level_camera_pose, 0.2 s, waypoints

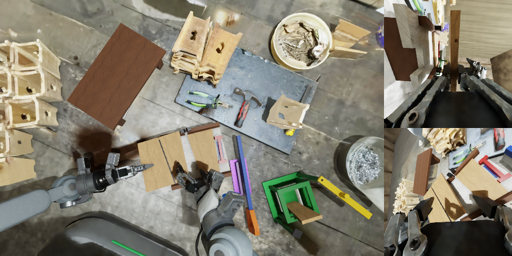R -9 759 -55, -32 76 56, 79 54 -28, 93. L -140 799 -55, 96 1 27, -1 -100 9, 12. Camera 1003, 0 100 9, 100 0 0
R498690236468576556579554472093 L465700236596501527499400509012

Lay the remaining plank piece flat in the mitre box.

R505699239477584549594533488096 L465709235597501524500400501000
